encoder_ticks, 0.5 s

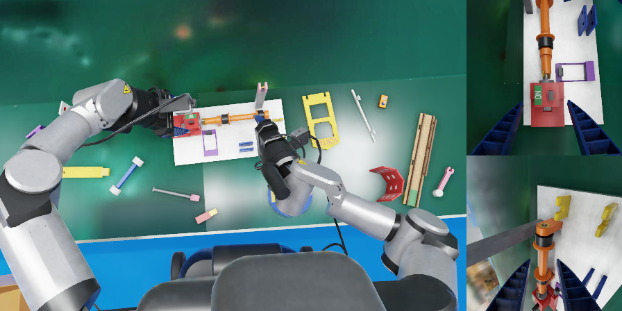R joints -25 -33 55 -104 7 53 66, 422 -57 77, 69 21 -70, -70 -7 -71, 38. L joints -74 50 -99 -60 -40 -43 -1, 447 147 92, 3 -50 -86, -100 -6 0, 63. Camera 184 21 1071, 15 -1 -99, -6 -100 0
1768,1668,2676,869,2127,2647,2794,38,1200,2617,922,1369,1589,1557,2034,63

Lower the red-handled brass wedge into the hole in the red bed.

1768,1668,2676,869,2127,2647,2794,39,1259,2678,986,1340,1662,1468,2138,63
